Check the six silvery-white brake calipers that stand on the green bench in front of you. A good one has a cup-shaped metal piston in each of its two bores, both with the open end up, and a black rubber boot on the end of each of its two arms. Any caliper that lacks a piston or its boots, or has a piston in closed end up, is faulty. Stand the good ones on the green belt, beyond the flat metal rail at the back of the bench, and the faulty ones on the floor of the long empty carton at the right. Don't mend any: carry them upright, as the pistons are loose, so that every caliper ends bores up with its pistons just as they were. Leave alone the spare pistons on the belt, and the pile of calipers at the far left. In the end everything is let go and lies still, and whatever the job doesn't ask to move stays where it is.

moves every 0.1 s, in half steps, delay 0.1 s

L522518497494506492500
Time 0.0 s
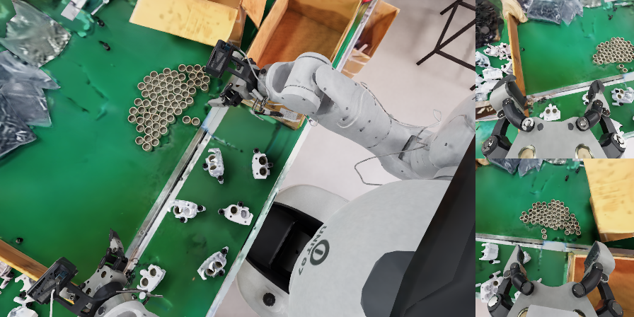C579 R483678329424558530537500593121e599670280 L421669227436556552563500578120e504655130

L544536494492512484500
L555544492489514481500
L555546489487514480500
L557542491488514482495
L558542490488514482495
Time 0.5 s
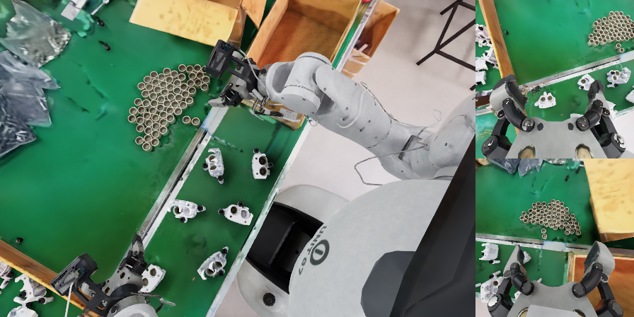C579 R483678329424558530537500593121e599670280 L433678225450569552570496571120e505653127

R499516477496490493500 L560544489487514480495
R499534455493480486500 L560542489488512482500
R499542445491474482494 L560540489488512482500
R499542445491474482494 L563540489486512483500
R499542445493476483494 L562538488487510484500
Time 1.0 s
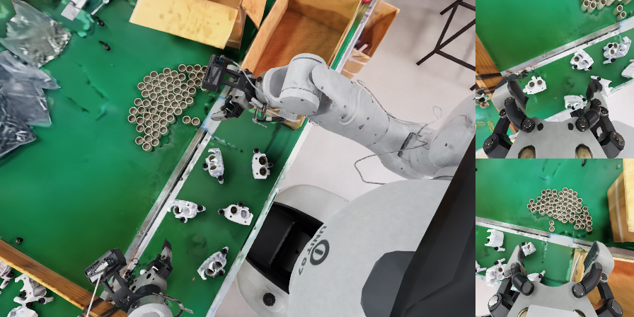C579 R483684319427567515523503597118e599669282 L448689222469582548576491564115e506651124

R500542442493476483500 L564538488487508484500
R502544441492474481500 L565538485486506483494e486482483
R501542444494474480500e490492538 L562536485487506484494e479478480
R499542445495474482495e488490544 L561534483487508487494
R500542447497476481495 L562532485487506487500
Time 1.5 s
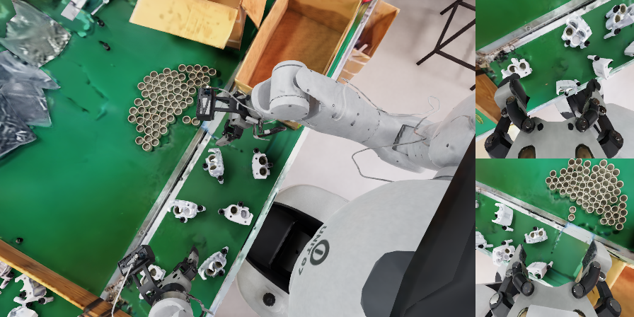C579 R483695304438578495502508600113e597668287 L464698219484590540579487560110e504649121

R502526467499486488500 L539518490493504493500
R500520471499486491500e493492529 L533514492494502494500e482484488
R500524468498484489500e491488537 L537516490492502496500e477480487
R502526470499486488500 L537516490492504496500
R501516480499492491500 L526510495
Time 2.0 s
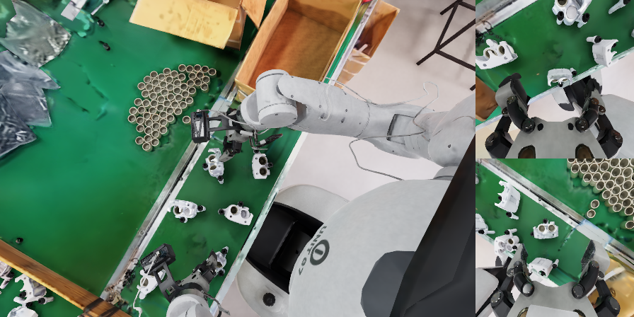C579 R484703294448584485488510599109e594667295 L475704216491594533579487560108e502646119

R501512483498492494495e493490529 L521508496496500498500
R501512483499492496495e495486535 L520510494e481486493
R502514489501494494500 L519508497498500497500e476484492
R501510487499494496500 L513506494496502498500
R499510488499494496500e492488524 L513504498
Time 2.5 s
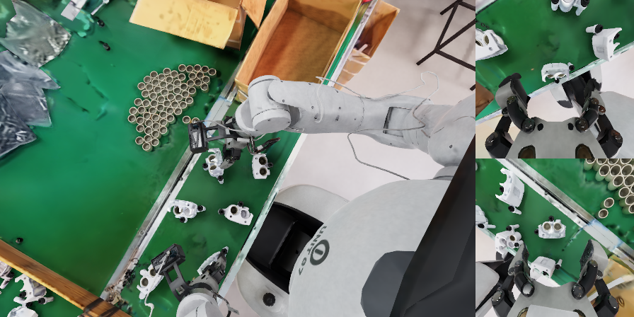C579 R484706289454587481482512598105e592665299 L480706214493595530579487560108e500644118

R499510488499494496500e492484532 L512504497497500499500
R501510494501496494500 L514504496496500498500e482490498
R501506494 L512504497e477486498
R501504497
Re500492514
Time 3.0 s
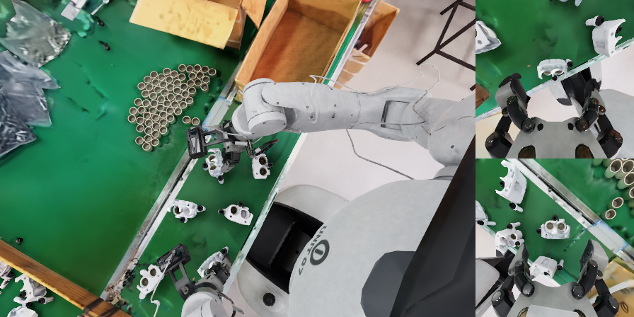C579 R485708287457588479479513597105e590663303 L483707214495596528579487560108e497643118

Re500492514
hold
hold
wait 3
R497520495 L498520504500500500495
R492538491 L496540508500500500495
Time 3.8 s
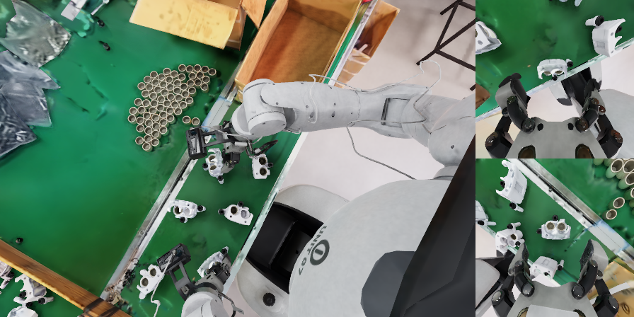C579 R484708287457588479479513597105e590662304 L482708214495596528579487560107e497643118

R492550488499498498500 L497554509500500500495
R491554487e491500501 L497556509
R492546491500498500495e491498504 L500548507
R494536494502498499495 L501540504
R496520498502500499460 L499522503499500498460
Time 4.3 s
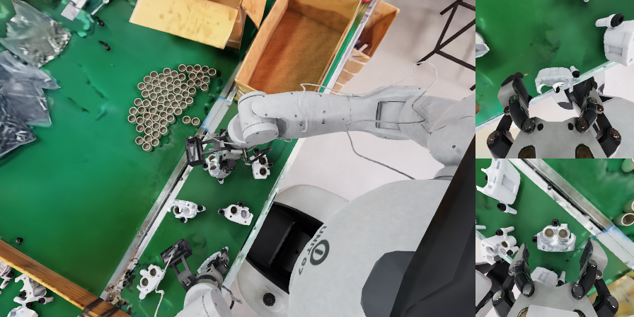C579 R482720285458588479478513597102e588663304 L482719216494596528579487560102e499647121

R498506497500500500460 L500508500499500498460
R497498499498500501462 L499500503500500500461
R497498499498500501470 L501500502500500500471
R497498499500500500470 L501500502500500500471
R497498499501500502470 L501500502500500500471
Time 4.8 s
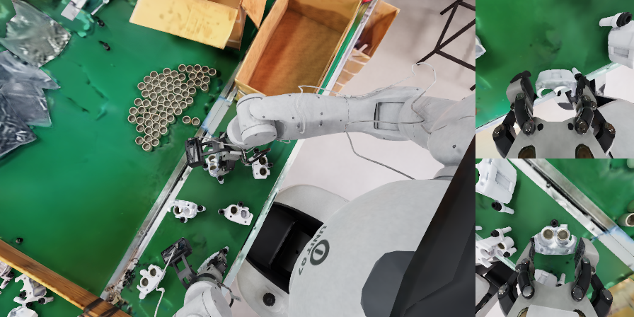C579 R482722284458588479478513597080e588663303 L481721216495596528579487560080e499647121

R497476499 L501478502
R498456501 L501456502
R497428499 L498432504
R495414503 L495420503e464472490
R492442503e492486524 L495446503e471478493
R494476502e495488518 L492480503
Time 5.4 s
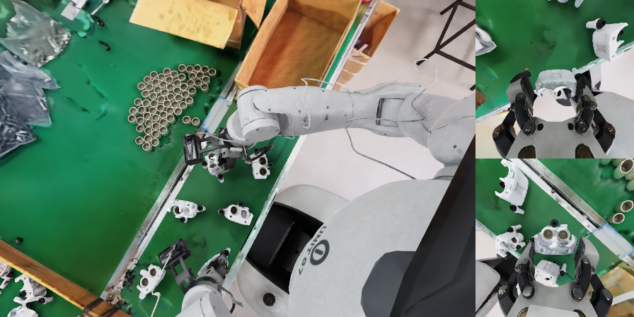C579 R482709284458588479479513597080e587662305 L482709216495596527579487560080e496644120

L497498499
R499496498
R497494499
R497494499
hold
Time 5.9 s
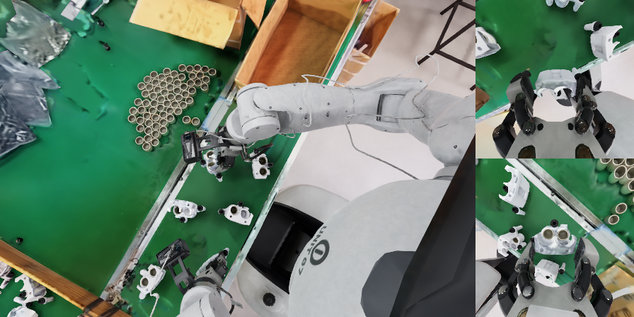C579 R482708284458588479478513597080e586661307 L482708216495596528579487560080e494644120

hold
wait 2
R474504498500504500490 L473492506500498500490
R451508495500508500490 L446486512500494500490
R435508493500508500490 L426482518501492502490
R432508492500508500490e437496496 L428482519501492502490e458492521
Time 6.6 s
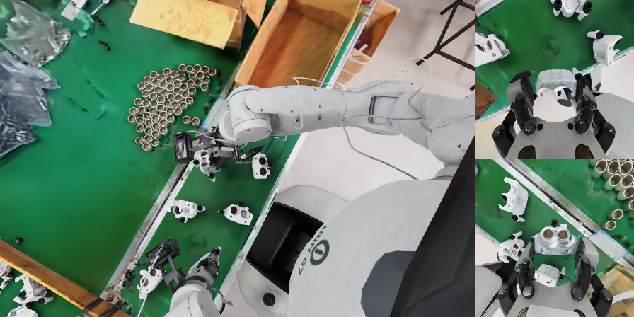C579 R476709284457588481482512598080e581661306 L475706217494596527578487562080e492644122

R431508493498510501490e436492497 L427484517501492502490e456486520
R432508492500508500490 L425484514499492503490
R432508492500508500490 L428486515500490500490
R432508492500508500490 L428484519500490500490
R432508492500510500490 L426486516501490502490e461484524
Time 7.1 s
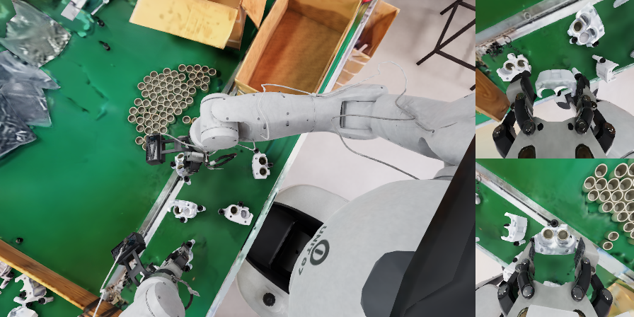C579 R459711283456588484489513599080e566660302 L458702221492596527573487568080e483643128

R432508492500510500490 L426488516501488502490e457478522
R432508492500508500490 L423498508498488501490
R432508492500508500490 L426502511500488500490
R432508492500510500490 L428508512500488500490
R432508492500510500490 L427512510500486500490e473490528
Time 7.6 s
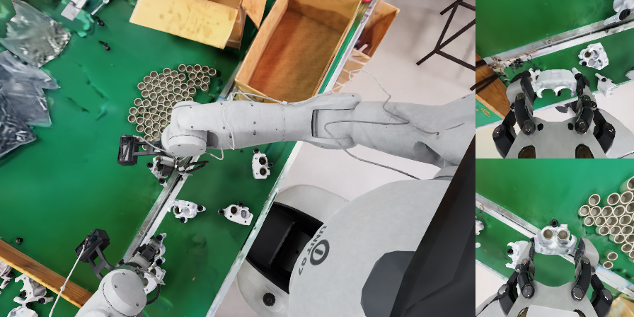C579 R442713281454588488498513599080e551657296 L440701224490596526566487574080e476641134

R437514492500510500490 L428518507500486500490e473488525
R440518492500510500490 L427520503498486501490
R468524495 L431522505500486500490
R490528499 L433522508502486499490
R500528500 L431522505500486500490
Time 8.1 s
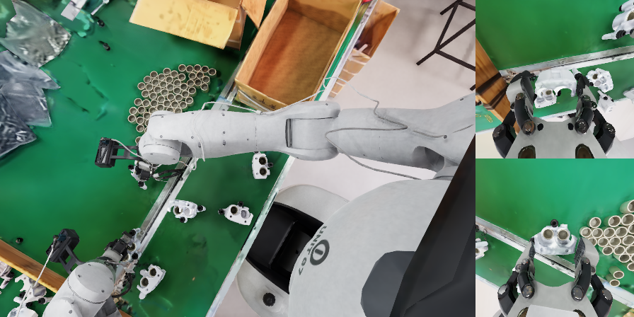C579 R430717280453588491505513599080e539651289 L423706226487596524556487582080e471640142

R501524497 L428522505500484500490
R499512496500498500514 L430524506501484502490
R501508497500498500508 L432524507500484500490
R499502498500500500518 L434526506500484500490e481490551
R501502497501500497511 L432528507500484500490
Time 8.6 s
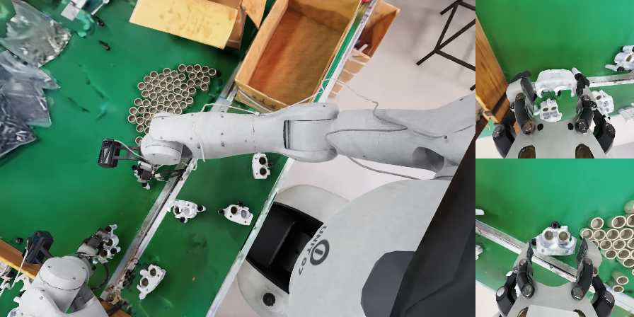C579 R429720280453588491504513599090e538650288 L405712227483596522545487589080e468641153

R503476498501500497508 L460534501500490500490
R503450498 L485536503
R505436497 L500534500
R511440495501500502500 L503528501
R532466479502500503492 L502518499499498498514
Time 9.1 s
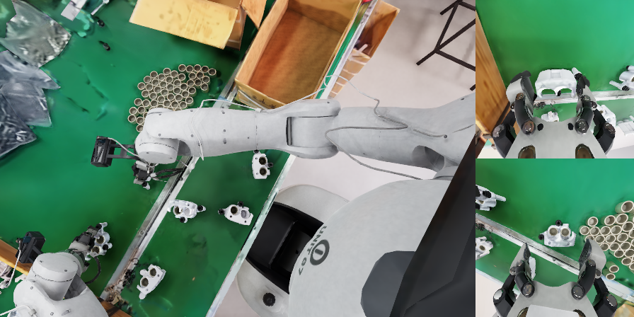C579 R430710279454588491505513599099e540651290 L398719228481596522539487591080e466640161

R552494463502500503492 L503510501499500498509
R565510454503500501489 L501502502500500500519
R564510455503500501494 L502500499500500500512
R561508454503500501491 L502478499500500500508
R564508455503502498493 L502456496
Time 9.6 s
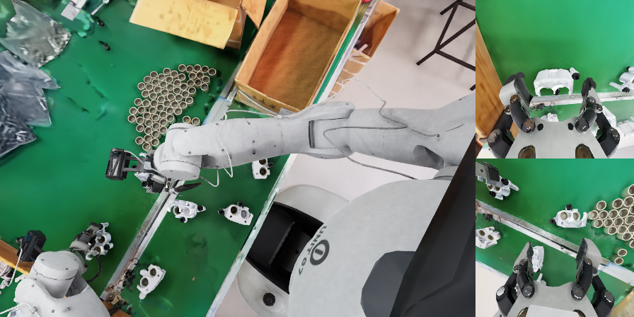C579 R442706271451587494506511599086e550658291 L398719228482596522539487591099e466640161

R563506453503502498490 L501442497
R561504454504502499494 L500438500
R539506472 L498462501
R534506475505502497494e509500511 L500474500
R536506478507506496494e504496514 L502478496
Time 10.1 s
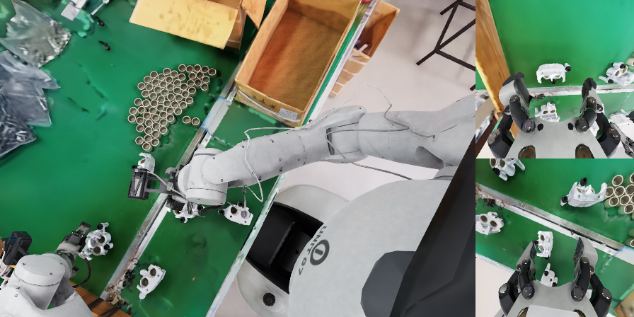C579 R454706262451587498509508599076e559663291 L398707228481596522539487591099e464637157

R533502473507504496500 L501476497
R522502483 L499484498
R519502485503502498495 L501496497
R520502487503504498495 L501502497
R519504485 L502504499
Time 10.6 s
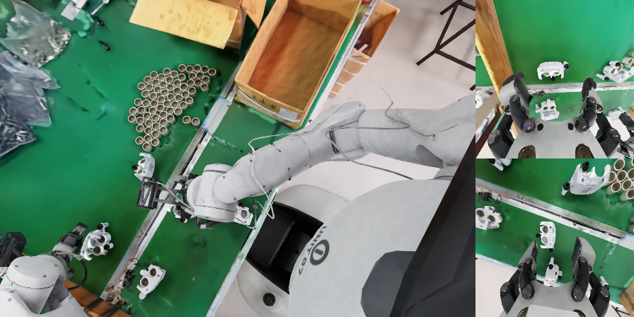C579 R460706258453588503513503599068e559663292 L398703228481596522539487591099e463636156

R516504487503502498500 L503504498
R515504490 L502504496e494490494
R514504488503502498500 L502504499e492488496
R514502488503502498500 L498500497
R511504488
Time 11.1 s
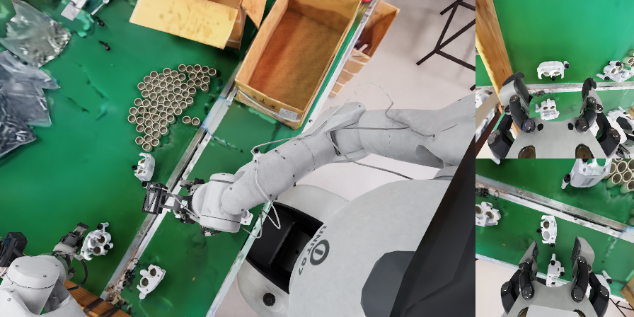C579 R464706256454589507516500599067e559663292 L398703228482596522539487591099e463635155

R504502492
R502502496
R503504498
R502504499
R502504499
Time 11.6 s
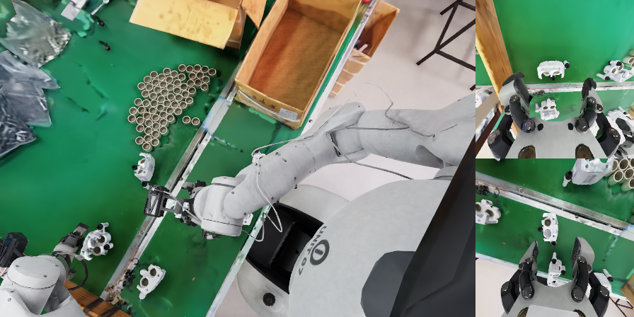C579 R464706255454589507516500599067e559663291 L398703228482596522539487591099e463635155

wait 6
R496520498500500500494
R491540497500500500494
R493556497501498497491
R493556497501498497493
R493548500499500498492
